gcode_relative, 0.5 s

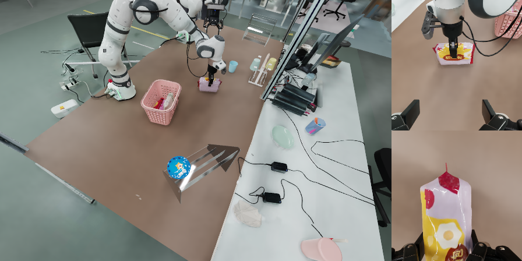R 536 -156 84, -3 3 -100, 43 -90 -4, 62. L 416 90 324, 25 -56 -79, -91 -42 0, 88. Camera 838 -1155 884, -20 54 -82, 89 44 8

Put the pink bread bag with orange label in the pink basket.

T1 G91 G1 X-0.8 Y-1.4 Z19.0 A0.0 B0.0 C0.0 S62.2
T2 G91 G1 X0.0 Y0.0 Z0.0 A0.0 B0.0 C0.0 S87.5
